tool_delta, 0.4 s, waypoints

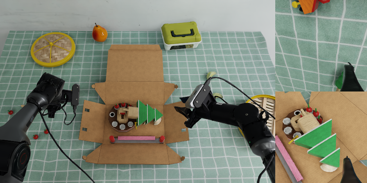R 149 655 301, -64 62 45, 58 0 81, 35. L -330 765 358, -32 94 16, 1 17 -99, 29. Camera 851, 0 88 47, 100 0 0

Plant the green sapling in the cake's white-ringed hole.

R500500500500500500499 L451503535493480517508
